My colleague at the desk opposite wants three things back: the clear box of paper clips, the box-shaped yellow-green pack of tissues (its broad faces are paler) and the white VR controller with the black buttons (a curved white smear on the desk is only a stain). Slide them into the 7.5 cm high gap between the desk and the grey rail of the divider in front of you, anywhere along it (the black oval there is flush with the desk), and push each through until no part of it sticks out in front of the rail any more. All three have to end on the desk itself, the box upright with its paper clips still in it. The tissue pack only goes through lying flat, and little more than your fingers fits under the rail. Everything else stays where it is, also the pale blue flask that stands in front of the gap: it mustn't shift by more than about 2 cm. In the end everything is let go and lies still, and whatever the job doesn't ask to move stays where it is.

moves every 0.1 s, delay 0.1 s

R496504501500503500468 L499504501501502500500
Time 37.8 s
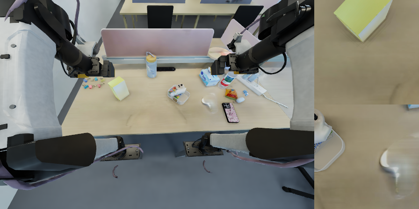C559 R576574337497589545600500507094 L438573330498589546600500505094

R492507503500505500468 L498507503502504499500
R483513506502512499485 L495516506505509498500
R477516508504518499500 L493521507509514497500
R475519506504524499500 L494526507511519495500
R478518506505528498500 L497527508512523495500
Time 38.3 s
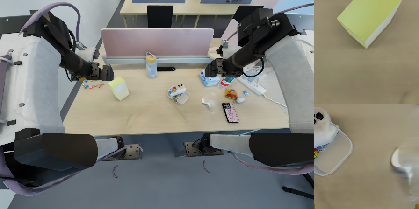C559 R568582340500590543600500501063 L433580332501587550600498501094

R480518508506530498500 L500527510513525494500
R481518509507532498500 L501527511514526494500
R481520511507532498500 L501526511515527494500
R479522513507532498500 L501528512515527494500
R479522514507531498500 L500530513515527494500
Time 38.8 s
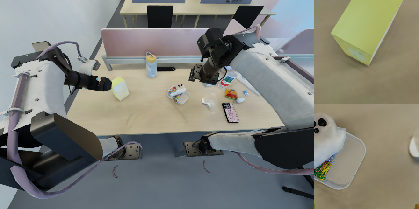C559 R556592342515590542596497473063 L428594336519579559597494477094

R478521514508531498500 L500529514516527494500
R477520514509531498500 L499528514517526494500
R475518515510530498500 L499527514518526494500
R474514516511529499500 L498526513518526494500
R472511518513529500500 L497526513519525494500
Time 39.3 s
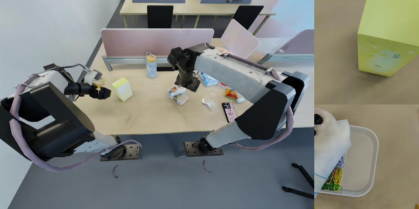C559 R545607344533589533582491444063 L424610340541569560586491450094

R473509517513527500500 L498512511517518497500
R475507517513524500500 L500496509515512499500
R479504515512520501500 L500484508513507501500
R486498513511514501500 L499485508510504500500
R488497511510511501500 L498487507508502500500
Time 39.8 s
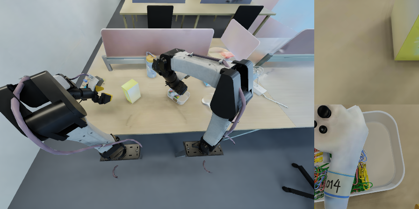C559 R535615348543586527563493423063 L424618341554561558576494435094

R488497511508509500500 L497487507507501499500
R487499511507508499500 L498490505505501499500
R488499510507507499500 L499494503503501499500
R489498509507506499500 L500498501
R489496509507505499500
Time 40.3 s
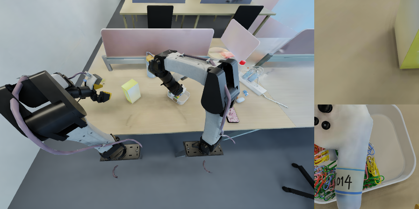C559 R532617349546585524554495416063 L423614343555557561575498434094

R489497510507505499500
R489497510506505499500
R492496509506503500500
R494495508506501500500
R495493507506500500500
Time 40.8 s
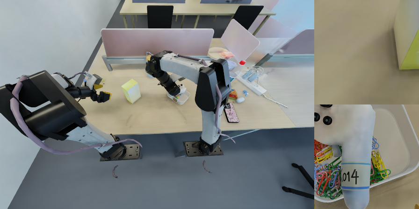C559 R530619349548585522548495413063 L423614343556557561575498434094

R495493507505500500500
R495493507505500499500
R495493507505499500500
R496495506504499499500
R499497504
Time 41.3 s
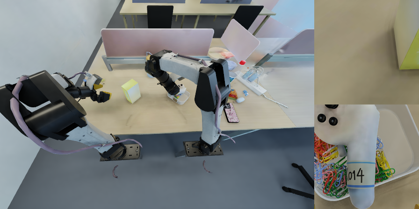C559 R529618350548584525548498412063 L423614343556557561575497434094

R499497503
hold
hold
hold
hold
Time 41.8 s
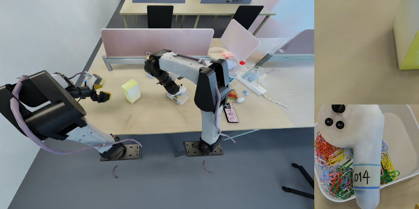C559 R529617351549583527548500413063 L423614343556557561575497434094

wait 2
R502505501 L508502498501499500500
R505510502 L515503495
R510520503 L531506489501500497500
R517530502498499499500 L542504485502500496500
R521534501496498498500 L549504485503500495500
R525532502496498497500 L551504485503500493500
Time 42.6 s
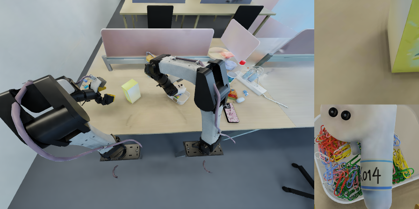C559 R528624353547583529549503413063 L430617341554555563575501434094

R523531502497498497500 L551506490501500491500
R521531500497498497500 L549508495500500490500
R517521497496499497500 L536507496498499491500
R515512496496499497500 L529508500497498491500
R512507497496499498500 L524508506498498493500
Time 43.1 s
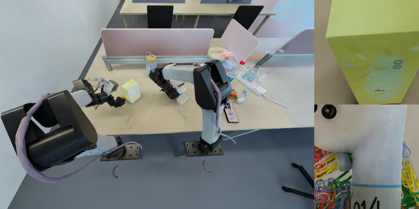C559 R533634355547583529550503413063 L445619341557549566575503433094

R512507496496500498500 L524510507497499494500
R511506496497500498500 L518511501495498494500
R511506496497500498500 L514514499494498495500
R508504497 L513515500495499496500
R505501499 L514515501496499497500
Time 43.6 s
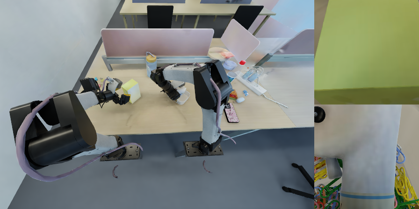C559 R535636354548583528550500413063 L450619345559545567575501434094

L513515499496499497500
L512514498496499498500
L512514498496499498500
L512513499496499498500
L510513497496499498500
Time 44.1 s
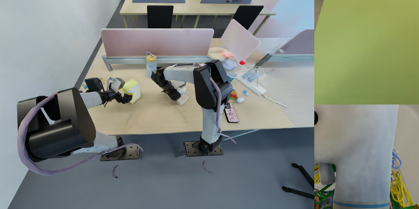C559 R536637354548583527550498414063 L453621348559544568575501434094

L508512495496499498500
L507511494496500499500
L507510494497500499500
L506510494
L506509494
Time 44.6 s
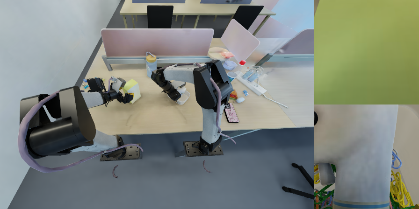C559 R536637354548583527550498414063 L454622349559544568576499434094

L505507494
L503504497
hold
hold
hold
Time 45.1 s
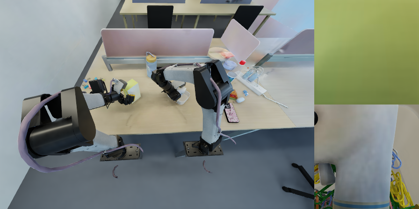C559 R536637354548583527550498414063 L455624348559545567576497435094

hold
R500499500500500500460 L500499500500500500460
R500499500500500500460 L500499500500500500460
R500499500500500500460 L500498500500500500474
R500499500500500500469 L500498500500500500492
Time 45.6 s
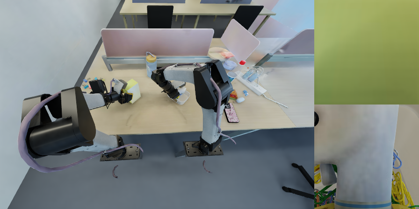C559 R536636354548583527550499414032 L455624347559545567576497435054

R500499500500500500469 L500498500500500501494
R500498500500500500469 L500498500
R500495501 L499495500
R500491501 L499493501
R498482506501498501490 L498486506502500504500
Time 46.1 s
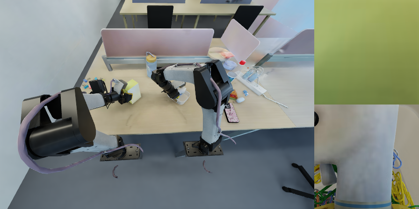C559 R536636354548583527550499414032 L456624347559546566576496435050

R498473511501496501490 L497480511503500507500
R495472523502490501490 L494475521504500514500
R494474531503483501490 L491472530506500520500
R495482535502477500490 L488472537508500525500
R495486537501473499490 L486475539508499528500
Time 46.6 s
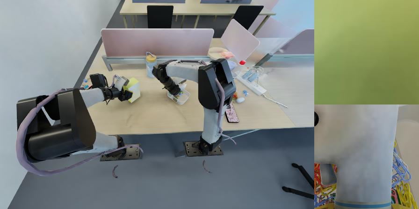C559 R535631359544584531558500418032 L456621350554555564576502435050

R497489536499471497490 L485481538507499529500
R497493533497470496490 L484487538505498529500
R497498532497469496490 L483492538504498529500
R496502532496469496490 L483492539504497529500
R496505531496468496490 L483492538504497529500
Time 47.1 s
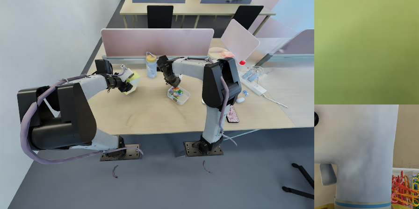C559 R534628376530583547580504441032 L454617362533568566570529435050

R495508532496468496490 L483493538504497529500
R494516534495469496490 L483495538504497530500
R492525535494470495490 L483496538504497530500
R490532538495472496490 L482498538503497530500
R487532541497474498490 L481497538504497530500
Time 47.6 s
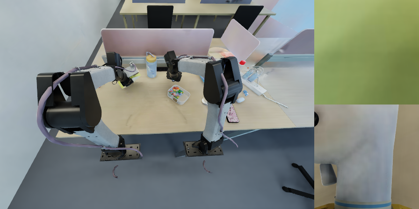C559 R534633391514584553596501473032 L452619376505575566555553435050

R486527542498477499490 L481498539504497530500
R486525543499479500490 L482498539505497530500
R486523544500483501490 L482500539504497530500
R487521544500486501490 L482502538504497530500
R488518543500490501490 L481503538504496530500
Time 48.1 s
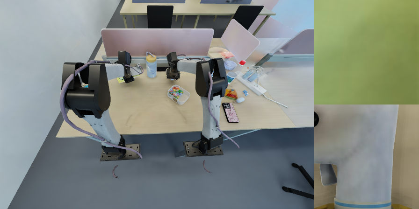C559 R532641404505584553600499492032 L449624387483572567535568436050

R489515538500493501490 L481504535503496529500
R490513527500495502490 L484500526503497523500
R491510515500496502490 L485498522503497519500
R492508508499497502490 L487497521503497516500
R493507506499497502490 L489498522503497515500
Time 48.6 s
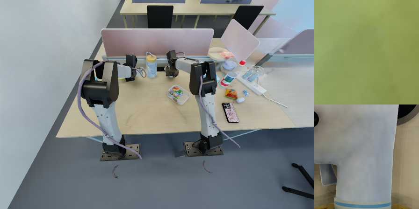C559 R531644415502584554600499497032 L446630396463564568516576437049

R493507507500497502490 L491499519503497513500
R493509506 L493498516503498510500
R494509505 L493496515503498508500
R495508504 L493497514503498506500
R496504503 L494498514503498505500
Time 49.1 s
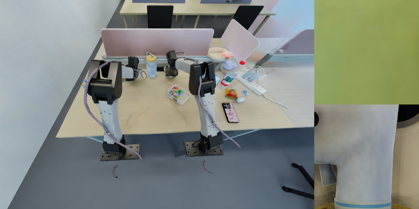C559 R530645416501584554600500499032 L444633400456559568507577437049

R497504502 L494499514503498504500
R498503500 L495499512502498503500
R499503500 L496498510502498503500
R499503499 L496497509502498502500
R499503499 L496497508502498502500
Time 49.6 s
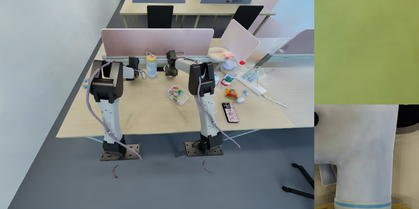C559 R529645416500584554600501499032 L443634402454557568505578437049

R500503499 L496497508502499502500
R500503499 L496497508502499502500
R500503499 L496497506
R500503499 L497497504
R500503499 L498496503
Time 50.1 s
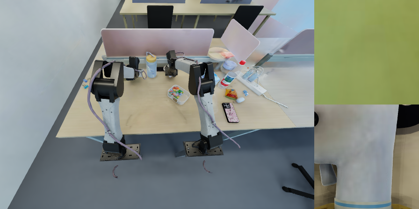C559 R529645417500584554600501499032 L443634403453557568504578438049

R500503499 L498497502
R500502499 L499497501
R500502499
R500502499
R500502498
R500502499
R500502499
R500502499
R500502499
R500502499
R500502499
R500502499
R500502499
R500502499
R500502499
R500502499
hold
R500501499499500500517 L500500500500500500540
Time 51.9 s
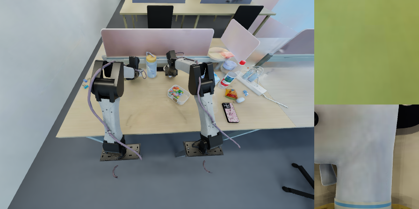C559 R529645417499584554600501499032 L443633404453556568504579439049

R500501499499500500517 L500500500500500500540
R500500499500500499514 L500501499500500500524
R500490502 L500501499500500500505
R500490499503501500500 L500501496
R501489496504500500500 L500502494
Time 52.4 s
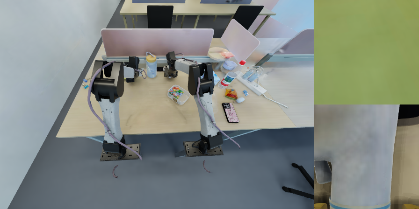C559 R529648416499585552600501500047 L443633404452555569504579439093

R501488488507500499500 L500503488
R501487479507500499500 L500504481
R503487474507499498500 L500503474
R501486473508498498500 L501497474
R499485473508496498500 L502493474501499499500
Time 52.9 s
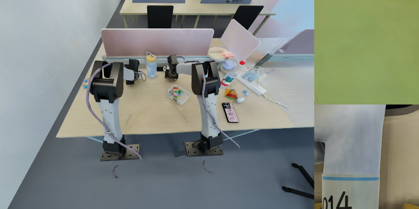C559 R531647412498580560600502500047 L442636400452556568504579438093

R498485473508494498500 L502493475502499498500
R497485475508492498500 L503497476503499493500
R497484476508490499500 L502501477505498488500
R495484482506492499500 L502503479507497482500
R495484489503494500500 L502504480509497478500
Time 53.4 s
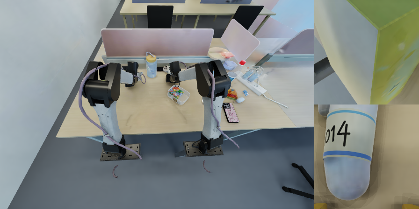C559 R531647404495573568600501507047 L442633392453555569509581442093

R495484494503497500500 L502503486506498482500
R495484495503498500500 L500504486506497482500
R496484495503498500500 L501504486506498482500
R495484495502498500500 L501505485506498482500
R495484498503498501500 L501504486506498481500
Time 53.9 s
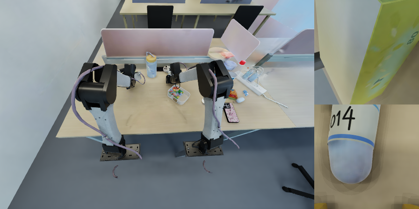C559 R531647402493573568600500510047 L442633388461555573527583452093

R496485500503499501500 L501504486506498481500
R498490501 L501505485506498481500
R499494502 L502505488504499485500
R500499501 L503505490501500490500
L503504492500500493500
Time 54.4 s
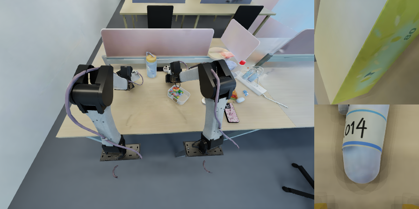C559 R530644401492572569599500512047 L442633386467555577543581460093

L502503492500501495500
L502503492499501496500
L502503492499501496500
L501502495
L500503496
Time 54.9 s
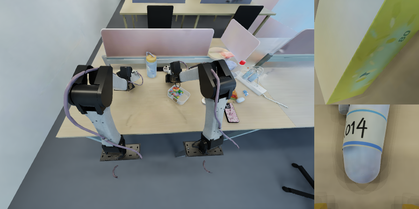C559 R530644401492572569599500512047 L442633385470556577546579461093

L500503497
L500503498
hold
hold
hold
R500500501500500500467 L499500499501499499480
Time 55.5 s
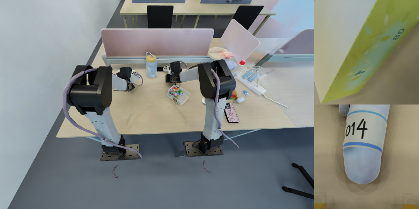C559 R530643401492572569599500512047 L442634384471557577547578460093

R500500501501501500467 L499501499502499496480
R499500503502501500484 L498501500505498491490
R498501503503501500500 L499500501508497486500
R496504506503500500500 L500501501510496481500
R497507508503500500500 L501503501510496479500
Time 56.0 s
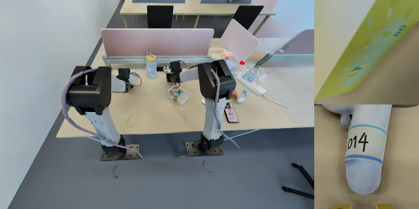C559 R529641403491568573599501511014 L441635383474556579555576465073

R497511516504501499500 L502503501510496477500
R497514523505502499500 L502504501510497477500
R496517532507503499500 L503506500510497476500
R496515537509503499500 L503508500509497476500
R496513540511504499500 L503512500508497476500
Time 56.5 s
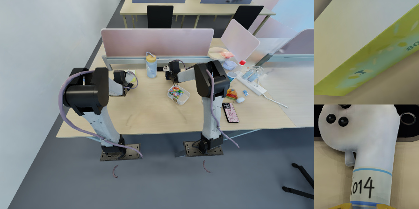C559 R527639412492558581600501509014 L439633383483548586576562481073

R496516539510504498500 L503515500508497475500
R497518538509504497500 L503521499506497476500
R497520534508503497500 L503526498504498477500
R498522525505503497500 L503524499502498482500
R499522520503502496500 L503521499501499485500
